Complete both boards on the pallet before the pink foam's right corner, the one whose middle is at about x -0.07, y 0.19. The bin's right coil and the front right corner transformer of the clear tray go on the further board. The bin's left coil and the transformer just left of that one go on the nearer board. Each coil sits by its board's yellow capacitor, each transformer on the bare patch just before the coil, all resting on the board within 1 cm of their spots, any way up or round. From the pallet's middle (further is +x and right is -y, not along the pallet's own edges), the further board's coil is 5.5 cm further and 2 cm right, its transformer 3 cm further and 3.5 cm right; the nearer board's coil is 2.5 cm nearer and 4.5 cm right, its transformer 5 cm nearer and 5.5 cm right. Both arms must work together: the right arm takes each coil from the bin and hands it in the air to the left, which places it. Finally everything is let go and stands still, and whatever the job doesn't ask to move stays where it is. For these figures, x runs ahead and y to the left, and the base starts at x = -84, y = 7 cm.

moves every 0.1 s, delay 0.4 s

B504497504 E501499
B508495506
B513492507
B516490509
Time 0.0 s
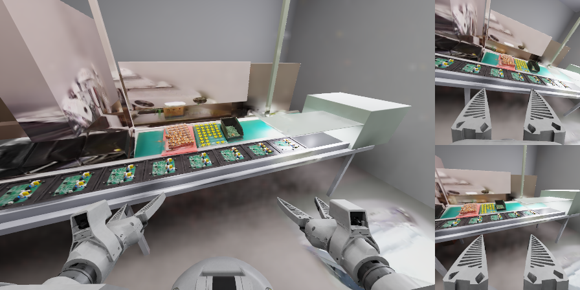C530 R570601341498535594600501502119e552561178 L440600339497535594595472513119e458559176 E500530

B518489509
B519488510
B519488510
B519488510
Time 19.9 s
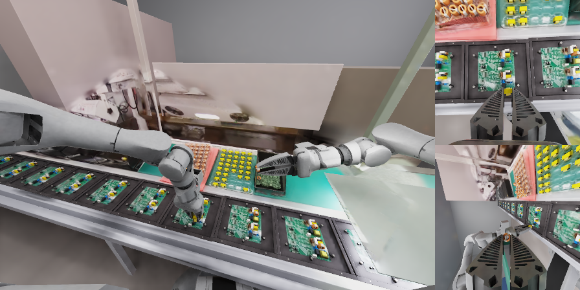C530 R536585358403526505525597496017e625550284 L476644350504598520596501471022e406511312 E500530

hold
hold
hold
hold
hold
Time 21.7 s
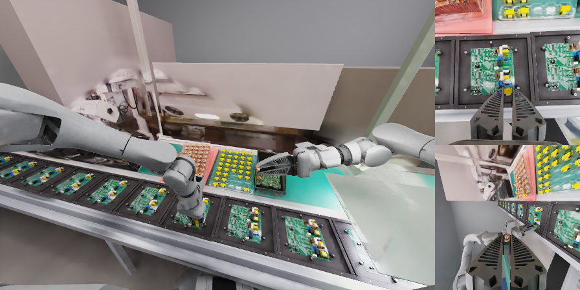C530 R536585358403525505525597496017e625550284 L477654350505598519596501471024e412512316 E500530

L499500503
L499495502
L499489501
L502477500501502498507
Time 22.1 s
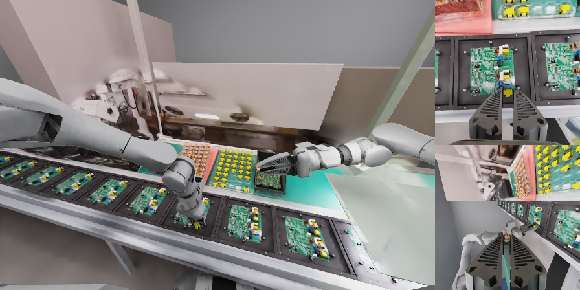C530 R536585358403525505525597496017e625550284 L477654350505598520596501470030e414511317 E500530

L507467500502504496507e490476488
L515461503506508492500e481476481
L520460504509512489500
L522460503510514487500
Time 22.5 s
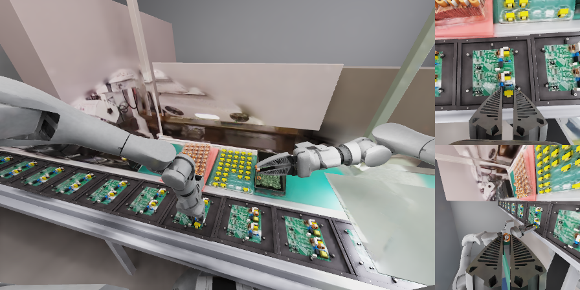C530 R536585358403525505525597496017e625550284 L477650351506598521595501469032e411508315 E500530

L522460503510514486500
L522461503510514485500
L522461502510514485500e465511461
L522461502511514485500e469514463
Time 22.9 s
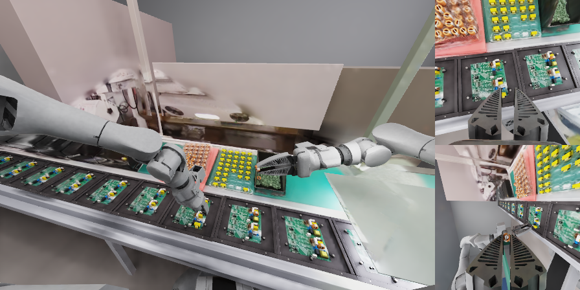C530 R536585358403525505525597496017e625550284 L484636352521594528590493456035e404502308 E500530

L522463501510514485500
L522462501510514485500
L522462503510514486500
L523461504510514485500
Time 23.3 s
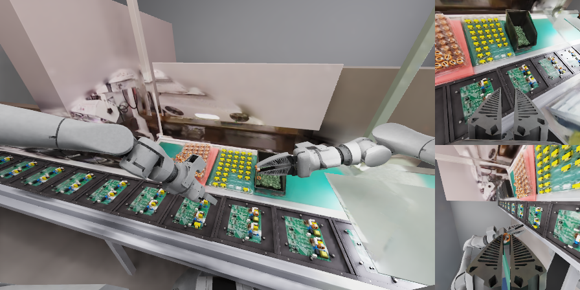C530 R536585358403525505525597496017e625550284 L494620354547581534575484436035e391503294 E500530

L522461506511514485500
L522462505511514485500
L523463504511514485500
L523466504510514486500
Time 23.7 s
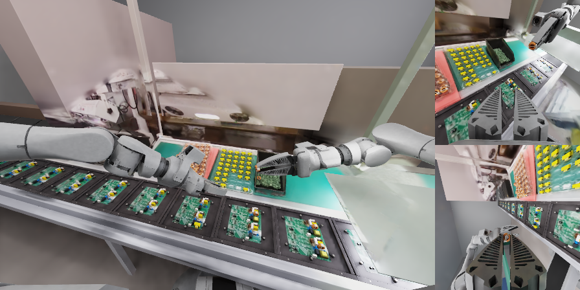C530 R536585358403525505525597496017e625550284 L504604353570564532554481418035e384507284 E500530

L523470503509513487500
L522482503507509491500
L521493502504506495500
L516500501501503498500
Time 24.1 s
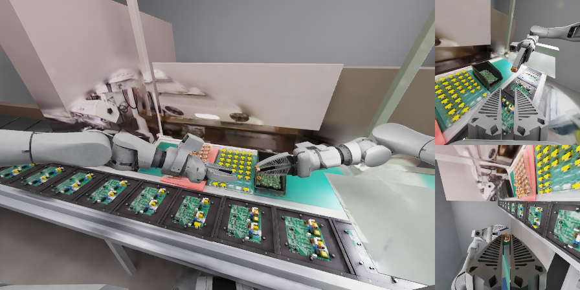C530 R536585358403525505525597496017e625550284 L514588355588542524532486406035e384510284 E500530

L512503501
L506501502
L502499501
L500498502
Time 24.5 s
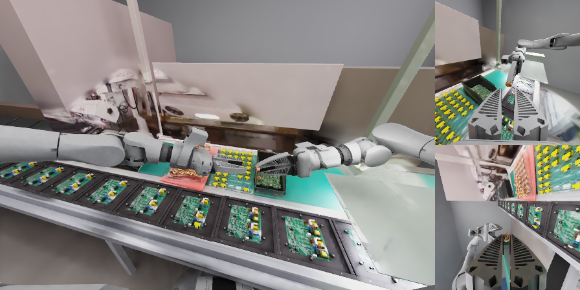C530 R536585358403525505525597496017e625550284 L523581356594530515518492402035e389511293 E500530

L500498502
L500499502
L500499502
hold
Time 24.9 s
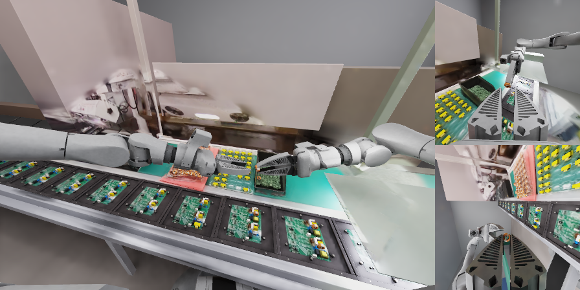C530 R536585358403525505525597496017e625550284 L525582356594530515518492402035e390511295 E500530

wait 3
L504501501
L508502502
L514505501
L518507501
L517507500
L515506500
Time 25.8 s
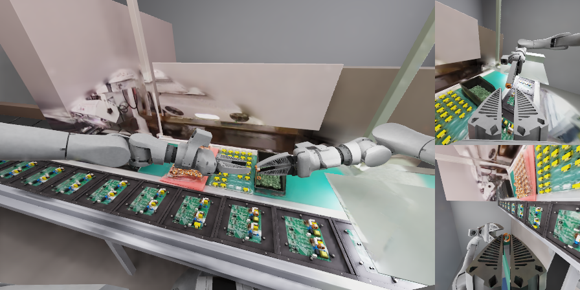C530 R536585358403525505525597496017e625550284 L525582357594530516519492402035e391511296 E500530

L510504500
L507502499
L503501499500501500475
L502501499500501500475
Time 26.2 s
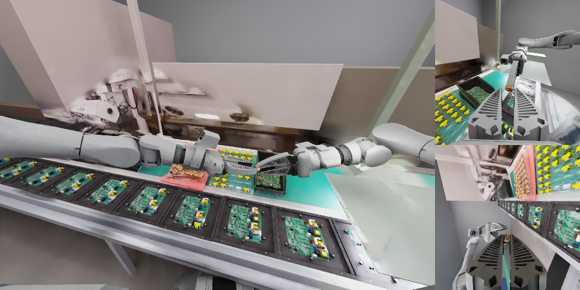C530 R536585358403525505525597496017e625550284 L531584358594530516519492402035e394512301 E500530

L501501499500500500490
L500501499500500500494
L500500499500500500494
L500500499500500500494
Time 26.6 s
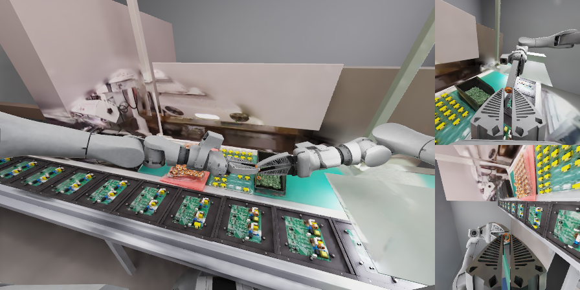C530 R536585358403525505525597496017e625550284 L534584358594530515519492402019e396512303 E500530

L500501499500500500504
L500501499500500500490
L500500500500500500504
hold
R500500500500500500517
R500500500500500500517
R500500500500500500511
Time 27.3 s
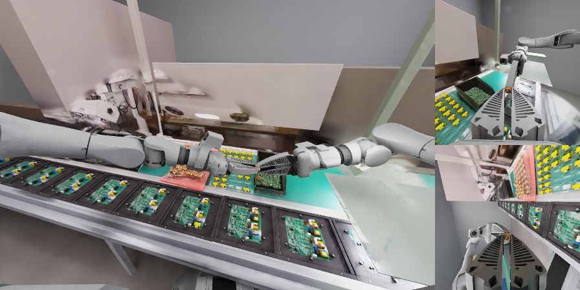C530 R536585358403525505525597496017e625550284 L534584358594529515519491402017e396512303 E500530

hold
hold
hold
hold
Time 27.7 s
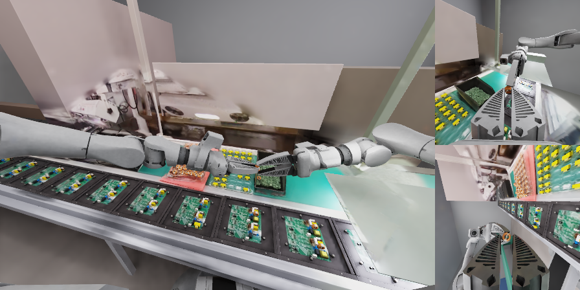C530 R536585358403525505525597496032e625550284 L534584358594529516519491402017e396512303 E500530

R505498500 L495500499
R510497500 L490499499500499501500
R519498503503498497500 L481505501497494505500
R525497507506496494500 L475511504495490508500
R521494517512493491500 L473518509492486510500
R515499521515490488500 L474524511489483512500
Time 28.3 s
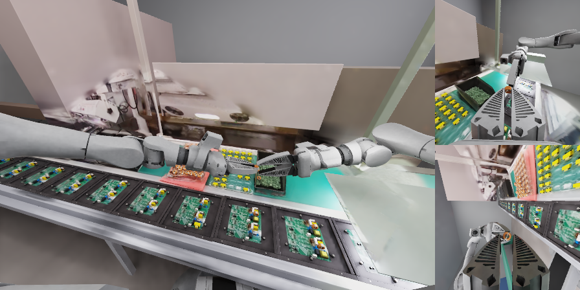C530 R537585358403525505525597495033e625549284 L533584358594529516519491402017e395512302 E500530

R510505521516488486500 L475527510489482513500
R509507522517487486500 L475527509489483513500
R509508521518487486500e492479518 L476528508489483513500
R510509521518487485500e494477514 L476528508489483514500
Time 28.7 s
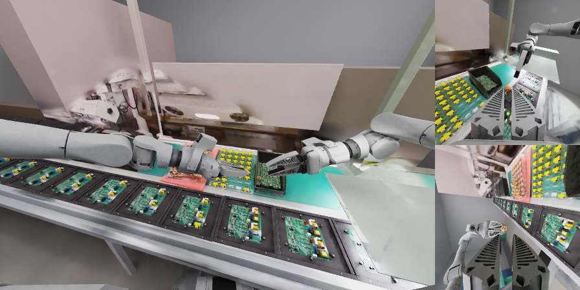C530 R546587360407536500535593507033e624543289 L523591361586543527536485408017e391509296 E500530

R512503525519487485500 L477527507489483514500e513494515
R510505523518486485500 L478527508490483513500e516496518
R511510520517486485500 L476534505488483513500
R511511520517487485500 L476532508488483513500
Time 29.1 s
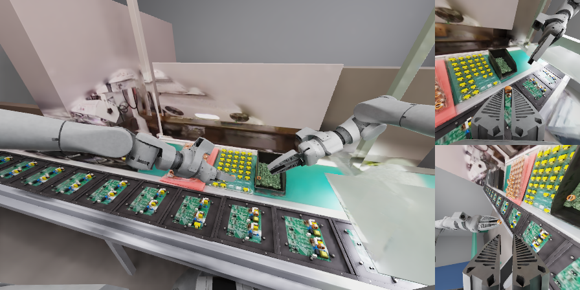C530 R552593367417555494550579534033e620537298 L512604365567563539563479425017e392505296 E500530

R512512520517487485500 L478529511489483513500
R512512519516487485500e501487500 L478529510489483513500
R512512520516487485500e502488499 L478528510489483513500e536503527
R512507524518486484500 L478529511489483513500
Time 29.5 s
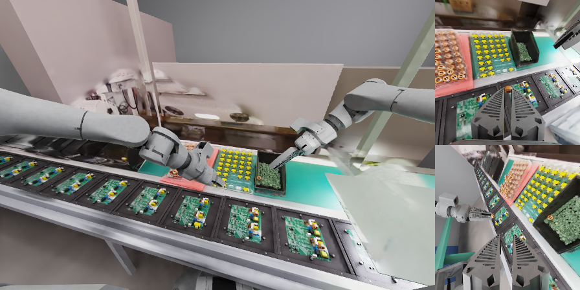C530 R557598377434575497557552564033e618531301 L500617369539582541586483452017e401502305 E500530

R512510521518486484500 L479531510489483513500
R513512519517487485500 L480530509490484513500
R514512519516487485500 L486528507492488510500e544506518
R513512520516487485500 L491528505494491507500e537506513
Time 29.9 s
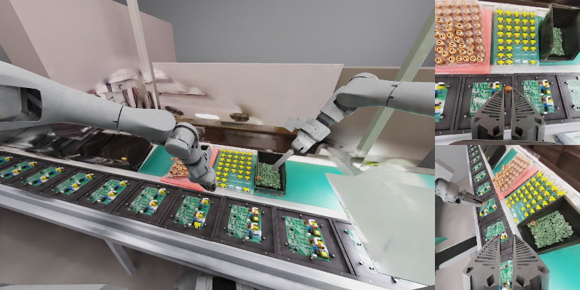C530 R562603384450587503552527581033e619528301 L490628372516593534596493475017e413501314 E500530

R512511519516488486500 L497518505498496503500
R512511518515488486500 L501513501
R509508513511491490500 L500508499
R504504508508494493500 L499503501e509494501
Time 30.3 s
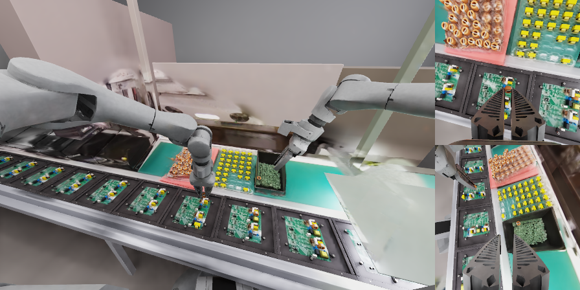C530 R567608392469594518538495592033e620527299 L482640375495597522600506496017e428504322 E500530

R503502505504497496500 L499501502e508493500
R502501501 L503496505
R502500501 L502498503
L501498501
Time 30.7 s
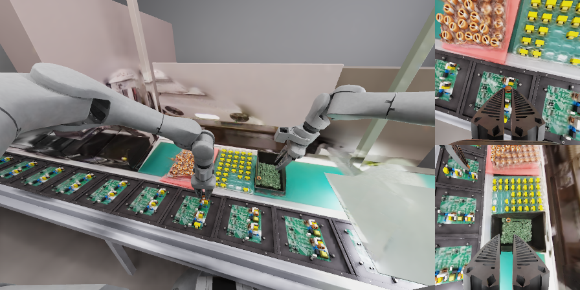C530 R571612398482593532522472594033e622528296 L481645375493598520600508498017e433506323 E500530

hold
hold
hold
hold
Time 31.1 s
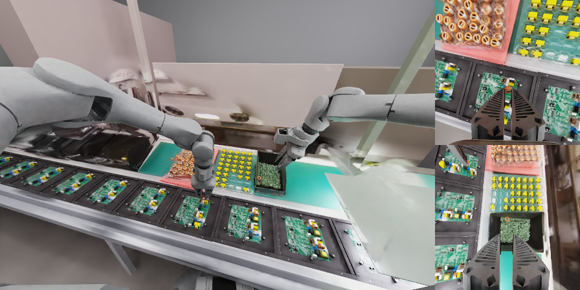C530 R572613398483593533520470593033e623529296 L481645376493598521600508497017e435505324 E500530

hold
L500505499
L500510499
L500518498
L498523499
L498521499
L499517500
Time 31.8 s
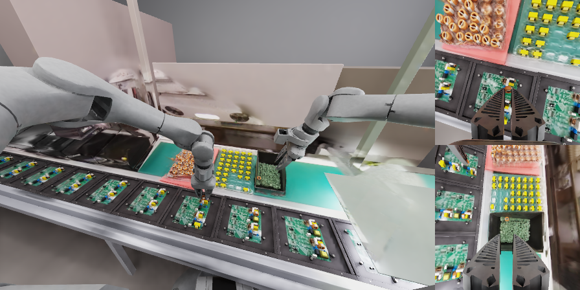C530 R572613399483593533520470593033e623529296 L482645376493598521600508498017e435505324 E500530

L499512501
L498508501
L498504502501501501514
L499502502501501501510e504499500
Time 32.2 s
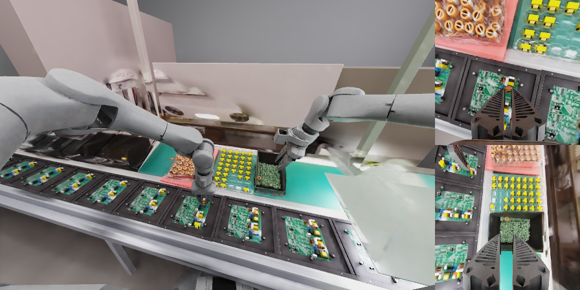C530 R572613399483593533520470593033e623529296 L482652375493598520600507498017e436509325 E500530

L499501501500500500505
hold
hold
hold
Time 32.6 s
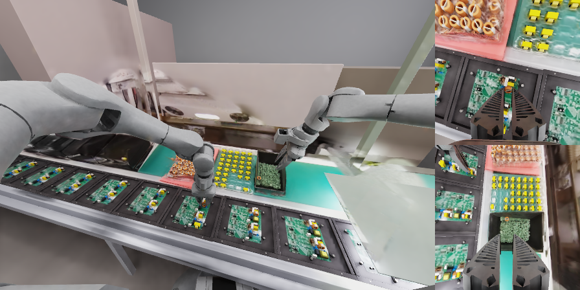C530 R572613399483593533520470593033e623529296 L482655375493598521600508497024e437511325 E500530

L499495501
L499489501
L505479502501502500507
L512471503502503500507
L529474508504506498505
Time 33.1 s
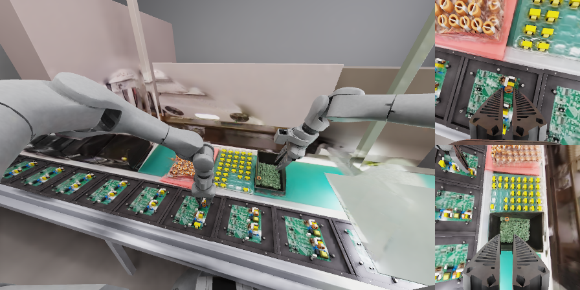C530 R572613399483593533520470593033e623529296 L481655375493598521600508498026e437510325 E500530

L543480513506510497500
L554486516508513496500
L559488518508514496500
L561490517508513496500
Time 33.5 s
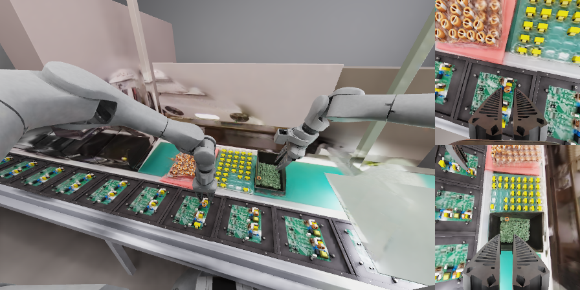C530 R572613399483593533520470593033e623529296 L485647376494597523600507495032e437506324 E500530

L561492515508514497500
L559493515508513497500
L557494514508513496500
L543502512506510497500e520515501
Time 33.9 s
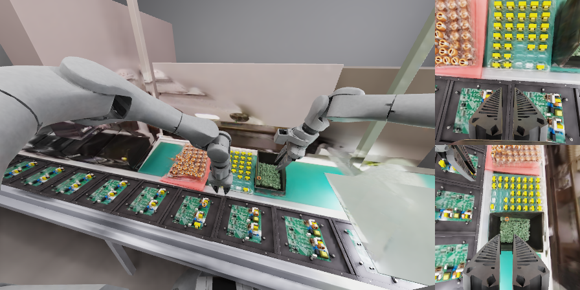C530 R572613399483593533520470593033e623529296 L506641383504594533598503479032e445505325 E500530

L529509510503506499500
L514513506
L507511503
L502507501
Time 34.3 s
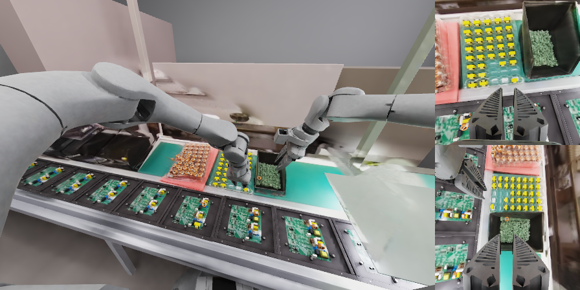C530 R572613399483593533520470593033e623529296 L531637391517589543592501462032e457508325 E500530

L500504500
L499502500
L499502500
L499502500
